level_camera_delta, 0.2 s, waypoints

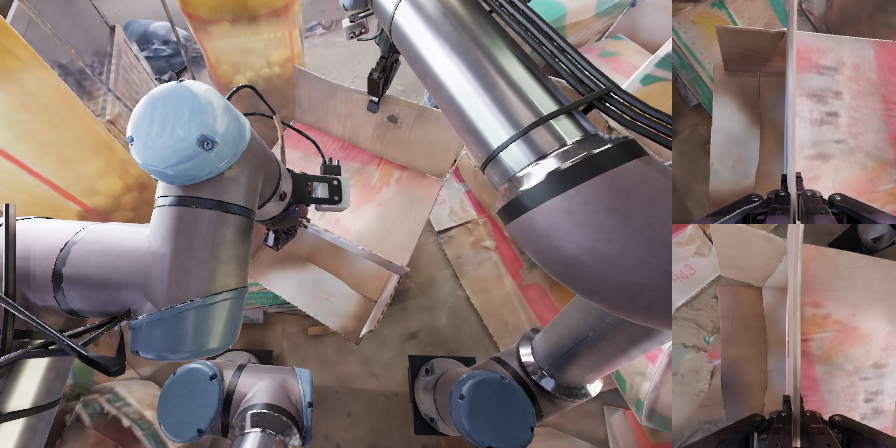R 75 430 483, -22 94 -25, -44 -33 -84, 4. L -66 442 213, 14 96 23, 45 -27 85, 5. Camera 945, -1 91 42, 100 1 0

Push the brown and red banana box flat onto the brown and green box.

R481501495501489499496 L508500486499489501495
